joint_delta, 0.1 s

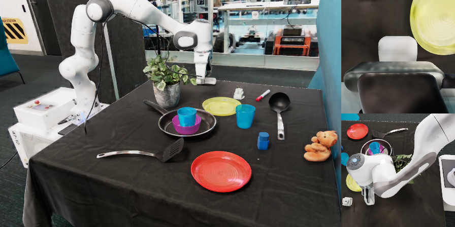R joints 10 20 9 -104 -1 126 53, 611 204 107, 0 4 -100, 21 -98 -3, 42. Camera 1007 -916 533, -42 78 -46, 90 44 -7

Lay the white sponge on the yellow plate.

R469614473663478442439486
